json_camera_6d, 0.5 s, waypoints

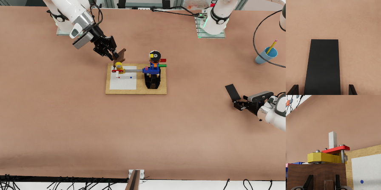R -145 -193 779, 57 65 49, -75 18 64, 35. L 598 25 962, -18 -35 92, 96 -28 9, 74. Camera 936, 0 -32 -95
{"right": {"position": [-0.145, -0.193, 0.779], "rotation": [-0.326, 0.735, -0.594, -0.751, 0.180, 0.636], "gripper": 0.035}, "left": {"position": [0.598, 0.025, 0.962], "rotation": [-0.225, -0.894, -0.386, 0.957, -0.278, 0.086], "gripper": 0.074}}

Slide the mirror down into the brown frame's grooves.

{"right": {"position": [-0.145, -0.193, 0.779], "rotation": [-0.327, 0.734, -0.595, -0.755, 0.176, 0.632], "gripper": 0.035}, "left": {"position": [0.594, 0.021, 0.969], "rotation": [-0.224, -0.897, -0.381, 0.957, -0.277, 0.091], "gripper": 0.074}}
